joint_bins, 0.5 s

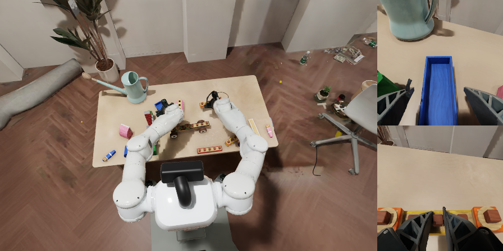R joints -31 -57 20 -55 71 32 -7, 669 -204 81, 67 18 -72, 26 -97 0, 13. L joints 27 -85 -9 -42 -107 4 62, 651 125 62, 62 35 -71, 49 -87 0, 71. Camera -138 -21 1304, 46 -1 -89, -6 -100 -2

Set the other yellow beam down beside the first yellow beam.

110 175 141 70 125 136 137 0 128 128 128 128 128 128 128 220
